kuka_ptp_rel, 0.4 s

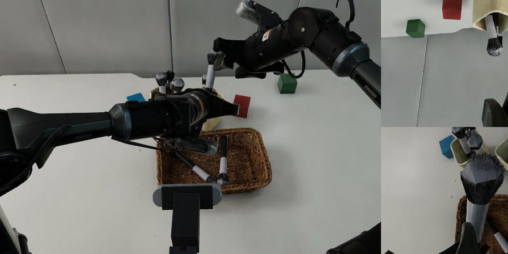R joints 25 84 -84 18 54 17, 350 -99 351, 45 50 -74, 12 -86 -50, 50. L joints -63 99 -75 59 41 95, 320 -51 286, 76 -31 -57, 32 94 -9, 17. Camera -240 -1 834, 66 -2 -75, -3 -100 0

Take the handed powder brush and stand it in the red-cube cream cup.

R: PTP_REL {A1 1.11, A2 2.41, A3 0.99, A4 -0.02, A5 -3.62, A6 -0.13}
L: PTP_REL {A1 -0.09, A2 0.15, A3 -0.23, A4 -0.43, A5 0.32, A6 0.23}
L: GRIP(0.0)
